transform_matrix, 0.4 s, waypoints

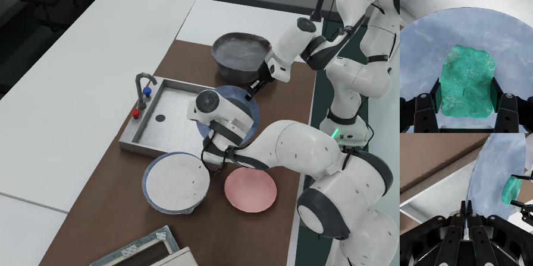R 399 -157 255, 40 16 -90, 36 88 32, 4. L 484 -48 198, 0 -53 -85, 76 -55 35, 56. Camera 301 799 1192, 19 -60 -77, -96 -29 0
right matrix: -0.841 0.361 0.403 0.399 0.454 0.876 0.164 -0.157 -0.293 0.321 -0.901 0.255; gripper: 0.004
left matrix: 0.652 0.758 0.004 0.484 0.643 -0.550 -0.534 -0.048 -0.402 0.351 -0.846 0.198; gripper: 0.056

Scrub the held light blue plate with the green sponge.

right matrix: -0.841 0.360 0.404 0.399 0.453 0.876 0.164 -0.157 -0.295 0.321 -0.900 0.255; gripper: 0.000
left matrix: 0.653 0.758 0.006 0.481 0.646 -0.552 -0.527 -0.045 -0.396 0.348 -0.850 0.199; gripper: 0.016
